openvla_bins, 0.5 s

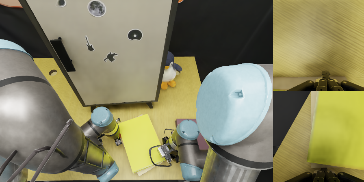R 158 316 851, -9 58 81, -46 -75 48, 0. L -102 247 897, 10 49 86, -46 -75 48, 0. Camera 918, -1 -53 -84

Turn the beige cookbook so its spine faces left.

113 141 120 129 141 150 0 125 121 133 128 142 149 0
